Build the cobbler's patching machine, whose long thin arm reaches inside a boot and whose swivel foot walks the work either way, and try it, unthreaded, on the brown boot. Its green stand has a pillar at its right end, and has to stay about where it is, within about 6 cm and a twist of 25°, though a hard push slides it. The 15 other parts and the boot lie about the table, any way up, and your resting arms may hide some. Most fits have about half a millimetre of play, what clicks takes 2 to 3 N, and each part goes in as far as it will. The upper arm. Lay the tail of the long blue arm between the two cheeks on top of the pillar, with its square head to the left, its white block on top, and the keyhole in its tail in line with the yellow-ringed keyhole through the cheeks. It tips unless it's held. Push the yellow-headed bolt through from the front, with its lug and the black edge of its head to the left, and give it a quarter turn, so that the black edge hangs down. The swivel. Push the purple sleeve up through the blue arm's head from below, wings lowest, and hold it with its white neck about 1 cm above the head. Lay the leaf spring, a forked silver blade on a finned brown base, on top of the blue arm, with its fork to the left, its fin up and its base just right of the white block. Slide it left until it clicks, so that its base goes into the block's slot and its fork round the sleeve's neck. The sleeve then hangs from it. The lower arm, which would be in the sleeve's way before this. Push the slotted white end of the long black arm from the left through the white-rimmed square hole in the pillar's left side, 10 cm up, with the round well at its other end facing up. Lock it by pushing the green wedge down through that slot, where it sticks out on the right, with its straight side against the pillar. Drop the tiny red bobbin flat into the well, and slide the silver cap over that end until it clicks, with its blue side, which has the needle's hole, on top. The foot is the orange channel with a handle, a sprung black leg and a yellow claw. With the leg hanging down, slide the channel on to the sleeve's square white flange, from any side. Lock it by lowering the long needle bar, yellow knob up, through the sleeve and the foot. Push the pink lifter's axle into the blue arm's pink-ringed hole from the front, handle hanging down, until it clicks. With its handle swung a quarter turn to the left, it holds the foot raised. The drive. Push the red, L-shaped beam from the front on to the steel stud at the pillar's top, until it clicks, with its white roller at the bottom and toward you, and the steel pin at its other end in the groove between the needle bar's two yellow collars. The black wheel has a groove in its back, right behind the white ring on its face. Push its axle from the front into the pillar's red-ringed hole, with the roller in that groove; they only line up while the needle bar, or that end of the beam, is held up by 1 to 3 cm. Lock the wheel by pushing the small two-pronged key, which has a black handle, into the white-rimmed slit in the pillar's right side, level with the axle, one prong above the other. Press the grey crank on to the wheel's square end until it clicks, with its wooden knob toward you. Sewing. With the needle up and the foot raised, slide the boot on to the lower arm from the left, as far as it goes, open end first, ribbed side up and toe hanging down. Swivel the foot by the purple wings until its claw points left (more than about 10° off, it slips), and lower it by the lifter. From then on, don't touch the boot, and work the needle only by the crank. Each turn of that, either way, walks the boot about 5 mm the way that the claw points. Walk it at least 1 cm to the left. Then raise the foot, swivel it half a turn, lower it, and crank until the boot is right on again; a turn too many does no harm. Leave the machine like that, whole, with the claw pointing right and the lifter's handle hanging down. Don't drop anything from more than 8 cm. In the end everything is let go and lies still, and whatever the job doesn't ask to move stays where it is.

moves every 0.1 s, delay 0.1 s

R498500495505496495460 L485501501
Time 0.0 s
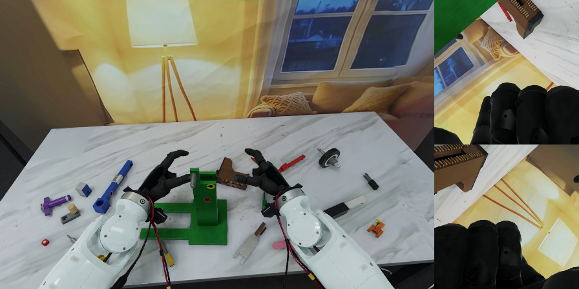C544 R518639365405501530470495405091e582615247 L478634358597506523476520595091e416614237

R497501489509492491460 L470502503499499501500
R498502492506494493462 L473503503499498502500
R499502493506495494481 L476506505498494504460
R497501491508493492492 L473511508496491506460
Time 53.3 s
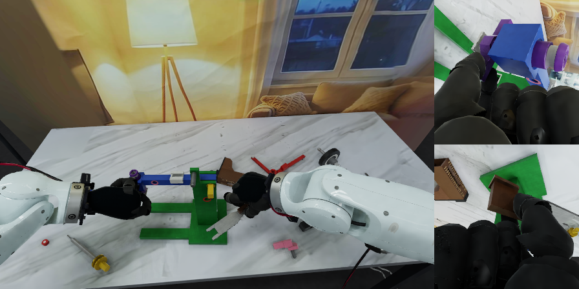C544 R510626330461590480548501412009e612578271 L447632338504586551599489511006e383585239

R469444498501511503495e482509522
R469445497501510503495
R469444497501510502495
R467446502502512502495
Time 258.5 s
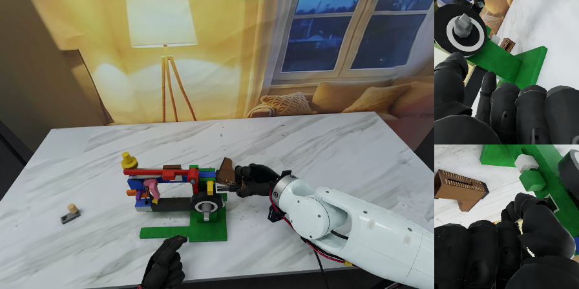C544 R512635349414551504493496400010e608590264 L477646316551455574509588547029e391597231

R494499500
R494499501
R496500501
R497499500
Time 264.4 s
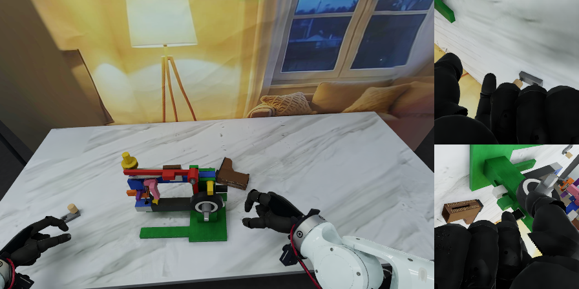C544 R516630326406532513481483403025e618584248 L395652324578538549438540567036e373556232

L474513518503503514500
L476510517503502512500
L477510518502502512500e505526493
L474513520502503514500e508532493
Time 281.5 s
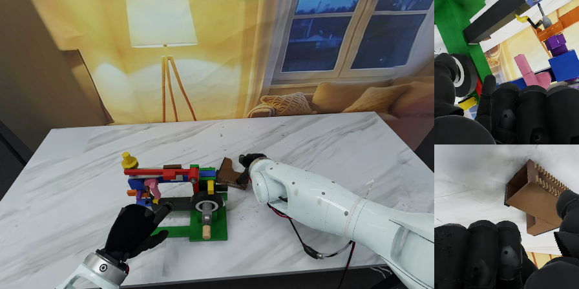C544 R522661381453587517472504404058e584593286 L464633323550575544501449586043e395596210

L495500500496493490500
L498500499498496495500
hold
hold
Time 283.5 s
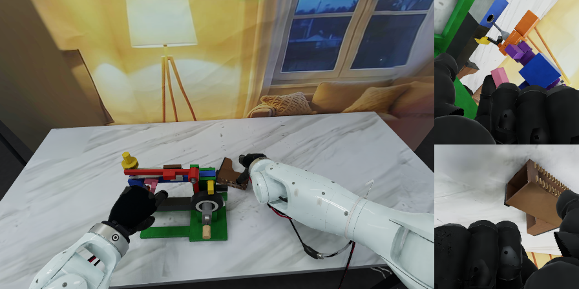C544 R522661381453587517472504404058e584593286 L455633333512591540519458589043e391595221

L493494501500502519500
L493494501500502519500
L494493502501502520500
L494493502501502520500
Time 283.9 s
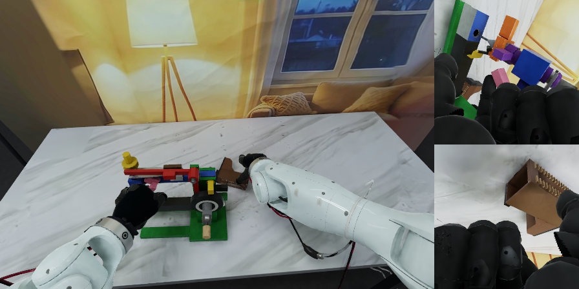C544 R522661381453587517472504404058e584593286 L452632333486591538532467589043e390595225

L494492501500502520500
L494491501500502520500
L495490502501502520500
L496490502501502519500
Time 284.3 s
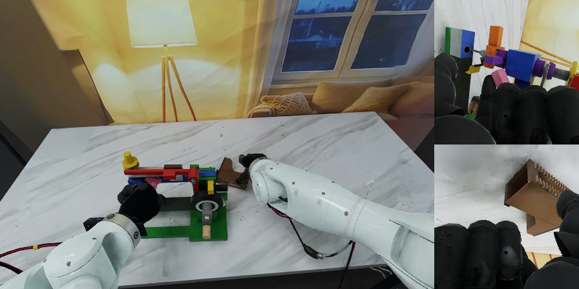C544 R522661381453587517472504404058e584593286 L449630333461584537542480589043e390596230

L497490502500502519500
L498490502500502519500e511510511
L498489502501502520500e512511510
L499489502501502519500
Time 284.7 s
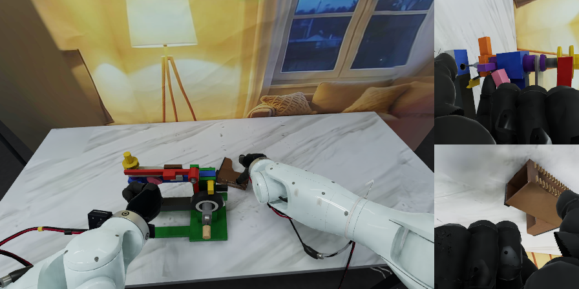C544 R522661381453587517472504404058e584593286 L446627333440571537548494588043e393598235

L500489502500502519500
L500489502500501519500
L501489502501501519500
L501489502501502520500
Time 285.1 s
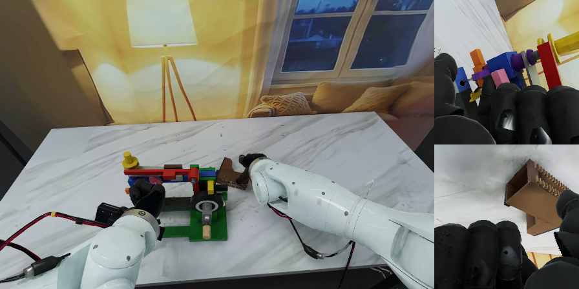C544 R522661381453587517472504404058e584593286 L445623333423552538549509587043e397602240

L502494501500502512500
L502497501500501503500
hold
hold
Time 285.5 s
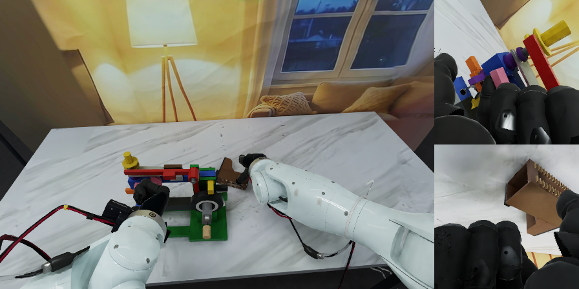C544 R522661381453587517472504404058e583593286 L446621333418541539549516586043e400603243

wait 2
R497509501 L507507499
R493517503500501499500 L515516498
R491521502 L518521497
R491518501 L516518497
R494516501 L514510495499500493508e503501505
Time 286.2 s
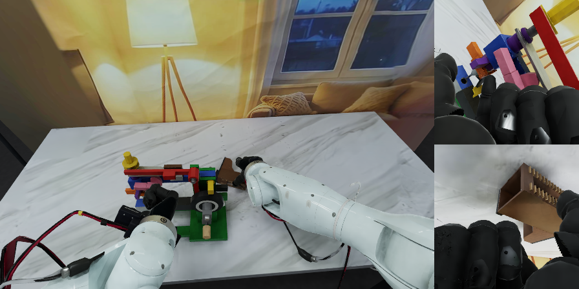C544 R519667382454587518471504404058e577595287 L452626333418541539549516586043e403606243

R494514502 L514504494497500485508e497497501
R493508501500500500489 L512497494498500482505
R492502501500500500489 L512497494498500481500
R494500500500500500488 L511499493497501481500
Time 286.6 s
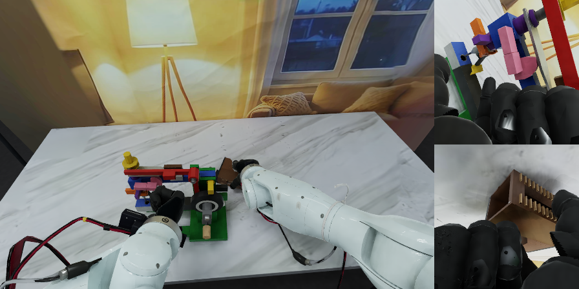C544 R517670383454587518471504404051e574596287 L457627331428559538551507586050e403606243

R497499501500500500494 L511499493497500481500
R500500501500500500460 L510499493497500481500
R500500500500500500460 L511500493496500481500
R500485500500500500460 L509500493497500482500
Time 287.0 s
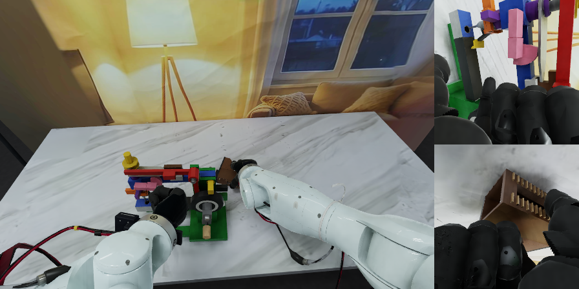C544 R516670383454587518471504404046e573596288 L464627328451580536552494585050e400605238

R500470500 L510499493497500482500
R500472503 L505501495498500489500e498500487
R505476493496499503490 L506500496498500490500e500501487
R511477481490499506490 L510502494497500486500
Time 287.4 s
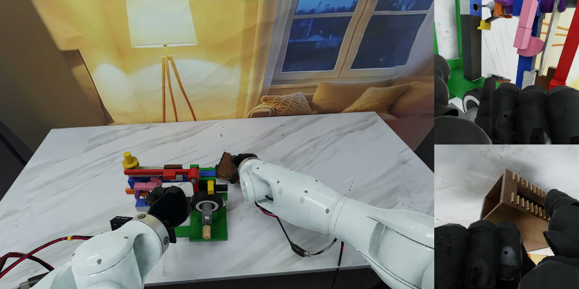C544 R516663382453587515471502404046e578593288 L467626326467588534551486585050e399604234

R512477486492499506490 L508501495498500488500
R511481484491498507490 L508502495498500488500
R513484475486498508490 L513502494497500484500
R513487484491499505490 L508502495498500489500
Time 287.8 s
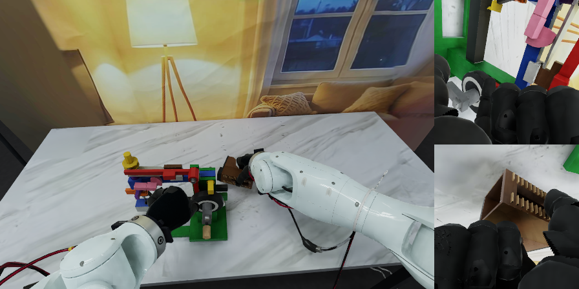C544 R521656371445583497474479406046e589589286 L473626324489594532547477585050e399604229

R512485485492499506490 L509503495498500489500
R512485475486499509490 L515503493497500485500
R513488484491500506490 L510504495497500489500
R513488484491499506490 L511504495497500489500
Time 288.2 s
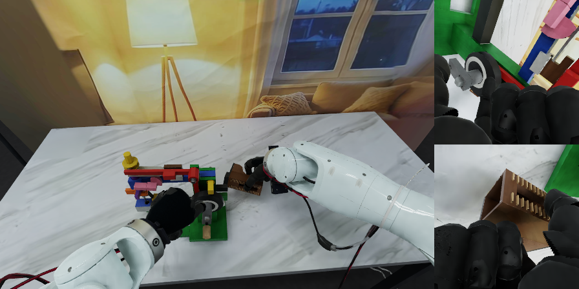C544 R525652365439578485477465409046e596586283 L477626323504595530543471585050e399604226

R512487474486498508490 L516504494497500484500
R513490484491500505490 L511505495498500489500e507504486
R509490482491499506490 L511506495497499489500e509505486
R505489471487497509490 L517504494497500485500
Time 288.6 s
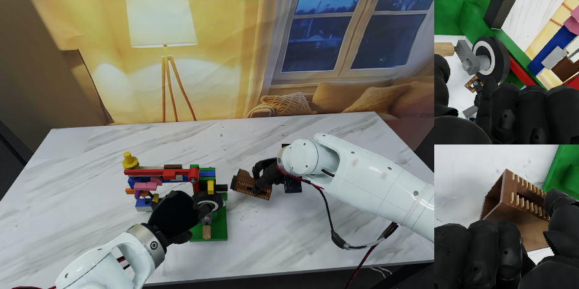C544 R529647355432567470484447417046e602583280 L484626321523593528537465586050e402605221

R507491480491498505490 L513505494498500489500
R500493480492497505490 L511506495498500490500
R492493471490494508490 L516505494497500487500
R493495472491495507490 L514506494497500488500
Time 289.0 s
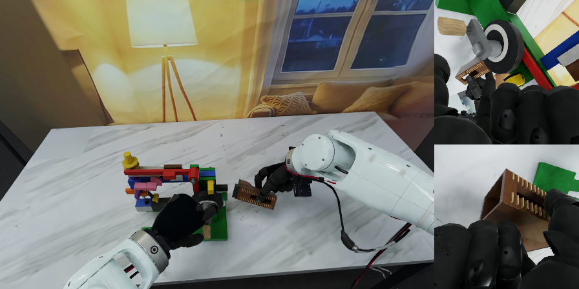C544 R530644345429555457494434425046e605582278 L490627320540588527530460587050e405607218

R493496472491495506490 L514506494497500488500
R490495469490494507490 L515506494497500488500
R491496471491495507490e501507492 L514506494497500489500
R492496473491495507490e501507492 L507505496498500494500
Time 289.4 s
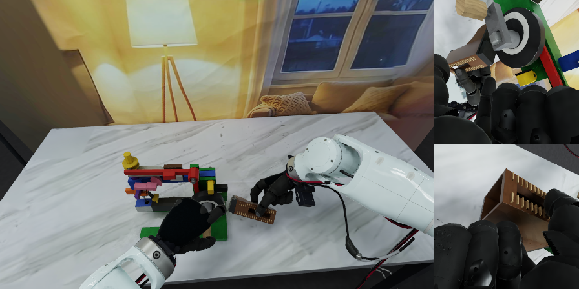C544 R527643334429544446504425434046e606582276 L495628318553581525524457587050e408608215

R491496475492496507490 L502504498
R492497479493496505490 L500502499
R495497482495497504490 L500502499
R496498488496498503490 L500502499
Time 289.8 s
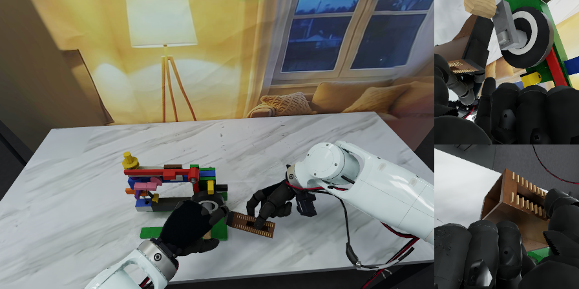C544 R524642324429531437514419444046e607584274 L496628318556580524523457588050e409609215

R497498490497498502490 L500502499
R497498491497498502490
R496498491497499503490
R497499492498499502490
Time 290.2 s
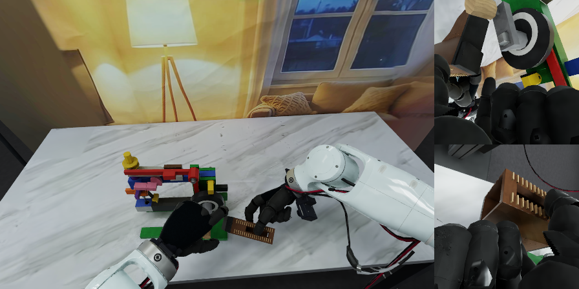C544 R523641320430527434518416448046e607584273 L496629318556580524523458588050e409608215

R497499493498499502490
R498498493498498502490
R498499494498499502490
R499499497
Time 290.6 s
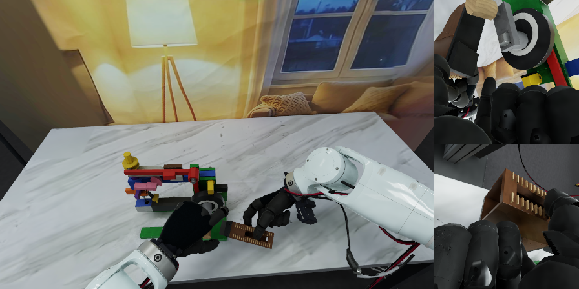C544 R522641318431524432520416450046e607585273 L496629318556580524523458588050e409608215

hold
hold
hold
L505507501501500501500
L509513502501500502500
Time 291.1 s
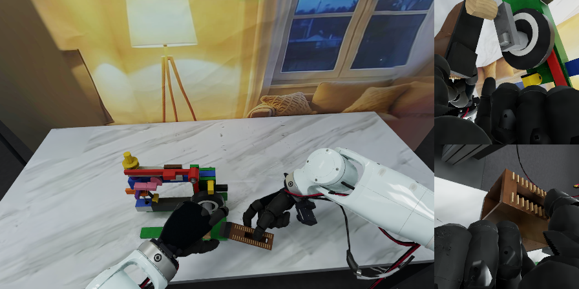C544 R522641317430523432520415451046e607585272 L497630318555580524523457588050e410609215

L508510502
L507507503
L507507504
L505506503
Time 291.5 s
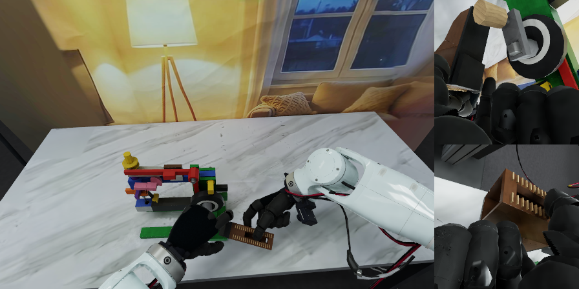C544 R522641317430523432521415451046e607585272 L500634318554581524524458588050e412610216

L504505503
L505505503
L505505503
L503502503
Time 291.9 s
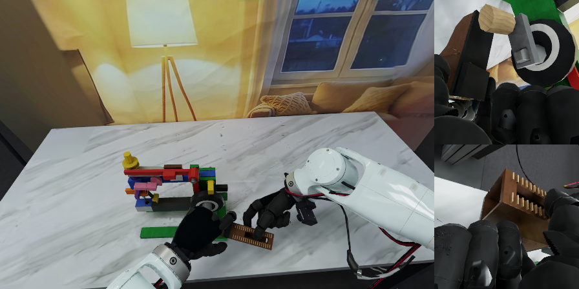C544 R522641317430523432521415451046e607585272 L501637319554580524524458588050e414612217

L504499501501500500489
L506497499501500500489
L506497498501500500494
L504497498501500500494
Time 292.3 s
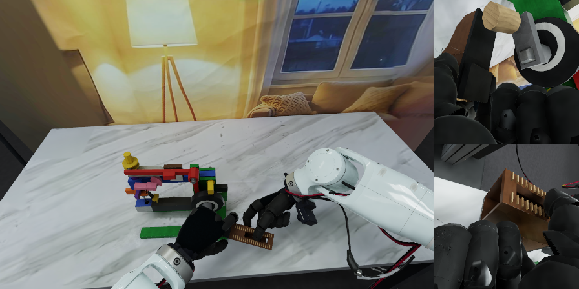C544 R522641317430523432521415451046e607585272 L503637319554580525524457587041e415612217

L503498499500500500493
L501499500500500500464
L501499500500500500467
L501499500500500500467
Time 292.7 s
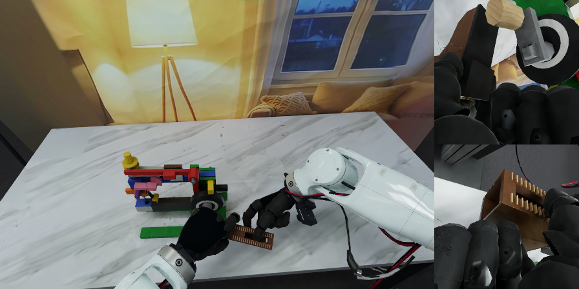C544 R522640317430523432521416451046e607585272 L503636319554580525523457587036e415612217

L501499500500500500467
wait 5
R500501500500500500514
R500501500500500499506
R504503499500500499517
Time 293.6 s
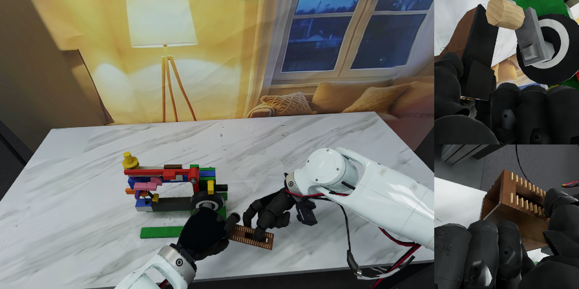C544 R522641317430523432520415451048e607585272 L503636319554580525523457587036e415612217

R506504497500500500512
R514501504500500500507
R519496512
R517494515 L495499486497502501490
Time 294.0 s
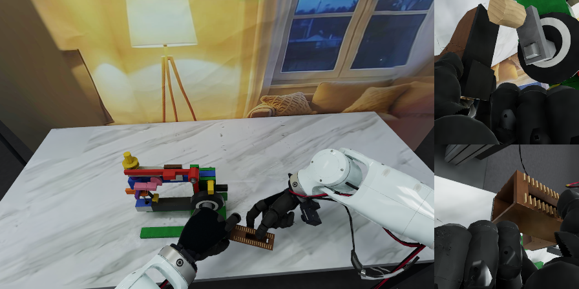C544 R526641318431523432520415451059e608584272 L504636318554580525524457587036e414612216

R513495513 L491498472493505501490
R509496508 L489499469492505502490
R499498503494504505476 L485499474492504502490
R490500498489509509476 L481499475492504501490
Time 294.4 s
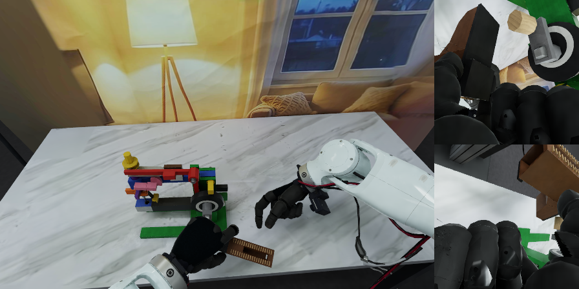C544 R530639324428520433521415452047e607584273 L501635308555583512530467590036e408607212

R488505494486511509490 L478499475492504501490
R488505494486511509500 L478500475492504502490
R489504495488509508500 L471501488493501501490
R491504495490507506500 L464503501495498500490
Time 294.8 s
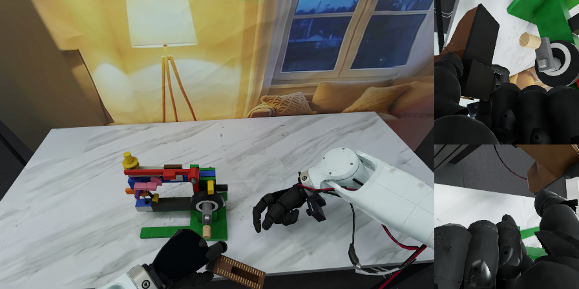C544 R526640322417500444524410465035e606587271 L493634299556583501534477591036e399599208

R492503496491507506500 L460504508496497500490e484479492
R494502496494505505500 L471504505497498500490e490486493
R494502496494504504500 L471505508498497500490
R492501496493505505500 L467505509497497499490
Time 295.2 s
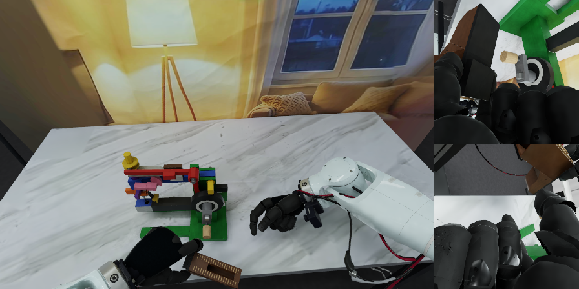C544 R524641321413489451527408472035e605590269 L481635301558581499530480593036e393592206

R491502496492507506500 L461505512497496500490
R494502496494505505500 L471504509498497501490
R494502496493504505500 L472504509498497500490
R492501496492506506500 L467504510497497499490
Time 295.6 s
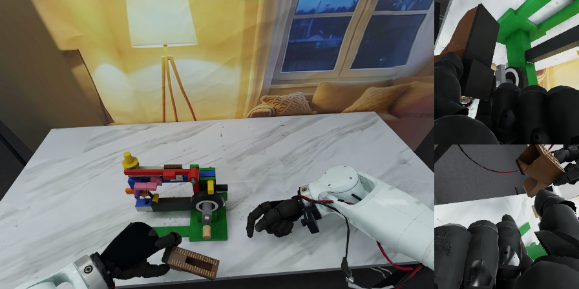C544 R522642321411480459531408478035e605592267 L470636304559580499526482595036e390587205

R491503495491507506500 L460506512496496500490
R494502495494504504500 L471504508497497500490
R493502496494504504500 L472504509498497500490
R492501497493506506500 L468504510497497499490
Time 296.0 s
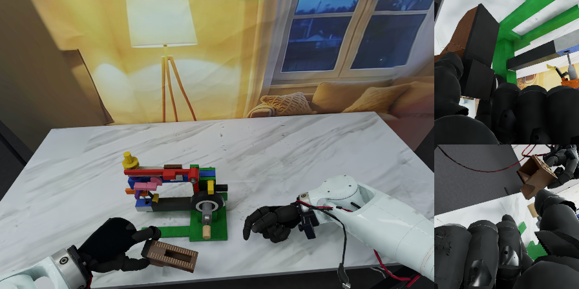C544 R519642320409471469535408484035e604594265 L458637307561579498522486597036e388583205

R491502495491506506500 L461505512497496499490
R494502496493504504500 L471503509498497500490
R494501496494505505500 L471503509498497500490
R492501496493506506500 L467503510497497499490
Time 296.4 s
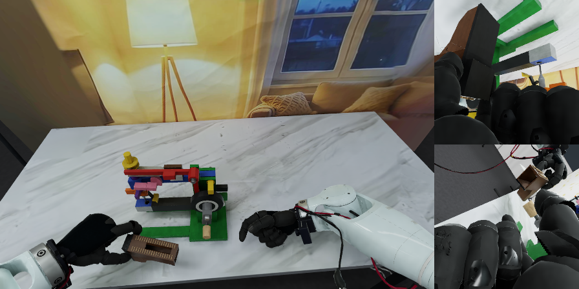C544 R517643319410462481540409491035e603597262 L445638311564577498517489598036e386580205

R491503494491506506500 L460504513496495500490e491488508
R493501496494504504500 L471503509498497500490e492490507
R494502496494505504500 L472503508498498500490
R492500496493506506500 L467504510497497499490
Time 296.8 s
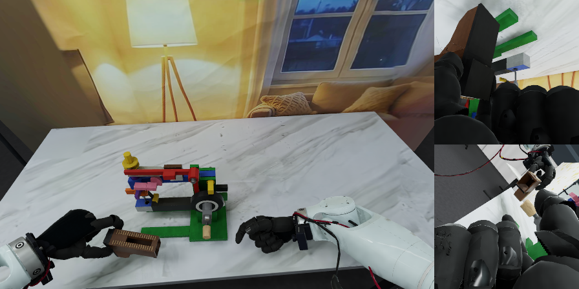C544 R515644318411456492545411496035e602599259 L433639314566575497513492599036e384578207

R490501494491506507500 L461503514497495499490
R492501495494504505500 L471501510498497500490
R493501496494505505500 L472502512498497500490
R492500497493506506500 L469504515497496499490
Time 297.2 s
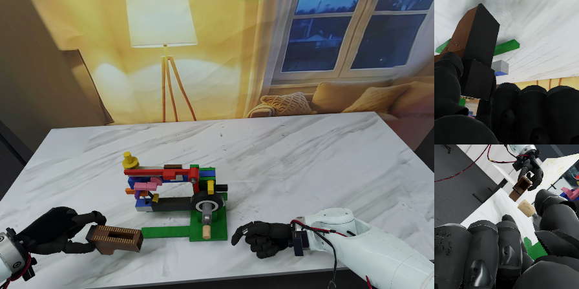C544 R512644318414449504551414500035e601601256 L421640317567574498508496600036e382576210

R490501494491506506500 L464506517497496499490e492492519
R492500495494504505500 L474504512498497499490e493492516
R493500495494505505500 L481508518499497500490
R492500497492507506500 L485513526499497499490
